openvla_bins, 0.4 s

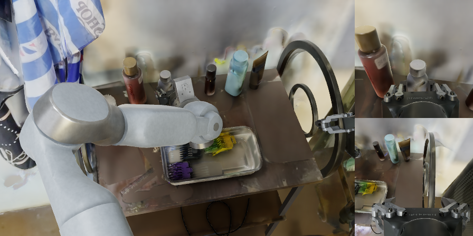R 360 0 874, -14 -2 99, 97 -20 13, 102. L -35 -96 1138, -28 -36 89, 94 -28 18, 44. Camera 957, 0 -55 -84

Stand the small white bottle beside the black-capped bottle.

128 128 128 128 128 128 255 143 125 128 128 141 147 83
